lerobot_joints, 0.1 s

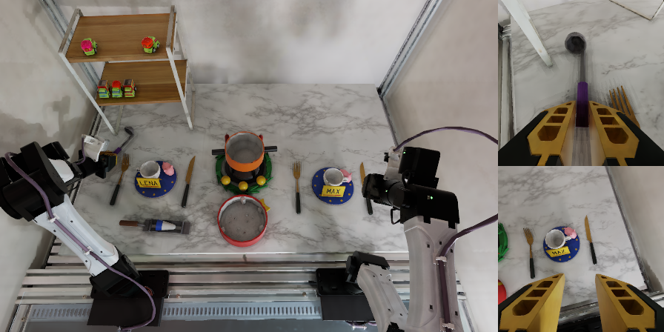R joints -12 46 50 -61 0 -1, 203 -355 198, 53 -13 -84, -23 -97 0, 37. L joints 37 119 57 8 47 49, 418 457 21, 76 -35 -55, -45 -89 -4, 13. Camera -109 -6 850, 50 -1 -86, -1 -100 1
{"right_j1.pos": -12.4, "right_j2.pos": 45.8, "right_j3.pos": 50.4, "right_j4.pos": -60.9, "right_j5.pos": 0.0, "right_j6.pos": -0.6, "right_grip.pos": 40, "left_j1.pos": 37.4, "left_j2.pos": 119.2, "left_j3.pos": 57.0, "left_j4.pos": 7.8, "left_j5.pos": 46.7, "left_j6.pos": 49.2, "left_grip.pos": 14}

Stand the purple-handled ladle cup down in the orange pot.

{"right_j1.pos": -12.4, "right_j2.pos": 45.8, "right_j3.pos": 50.4, "right_j4.pos": -60.9, "right_j5.pos": 0.0, "right_j6.pos": -0.6, "right_grip.pos": 41, "left_j1.pos": 37.4, "left_j2.pos": 116.8, "left_j3.pos": 56.8, "left_j4.pos": 8.6, "left_j5.pos": 46.4, "left_j6.pos": 48.7, "left_grip.pos": 8}
